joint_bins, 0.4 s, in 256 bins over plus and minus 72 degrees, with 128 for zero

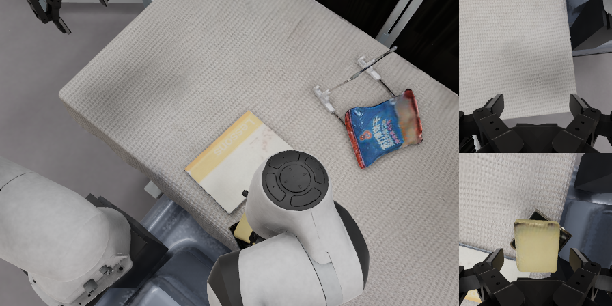R joints -105 22 146 -167 -22 147 95, 227 -10 122, -1 0 -100, -98 -20 1, 85. L joints 14 -14 29 -141 -4 117 95, 312 503 227, -3 -26 -96, -100 10 0, 85. Camera 107 -23 828, 26 21 -94, 63 -78 0

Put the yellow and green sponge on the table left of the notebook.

132 116 126 127 132 140 127 255 128 128 128 128 128 128 128 255
